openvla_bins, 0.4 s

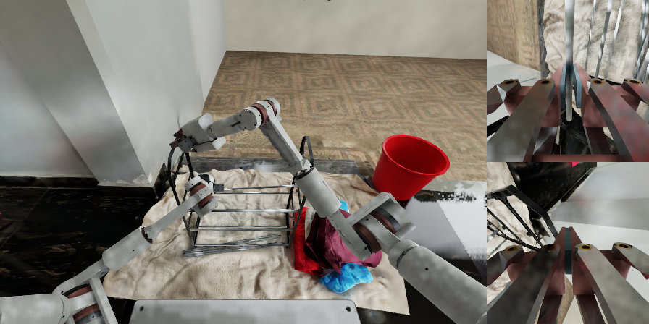R -206 -55 697, -69 10 71, -49 -79 -37, 0. L -118 110 909, 3 17 98, 5 98 -17, 8. Base. Camera 1051, 0 -71 -71

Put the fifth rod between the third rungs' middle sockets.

128 128 128 128 128 128 0 128 128 132 128 131 128 0 128 128 128
